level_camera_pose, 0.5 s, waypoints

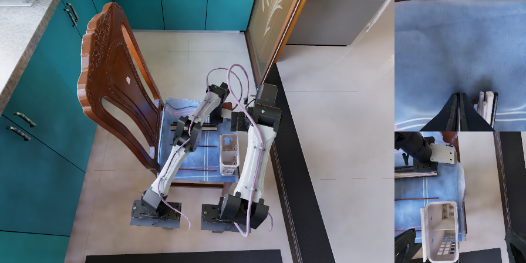R 189 659 411, 4 89 46, 100 0 -8, 90. L 102 937 596, 9 100 -1, -7 -1 -100, 3. Camera 970, 0 87 50, 100 0 0
R547665353504589546600500492090 L526734399509600499493499400003

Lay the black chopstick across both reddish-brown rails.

L526730399509600499492500400000
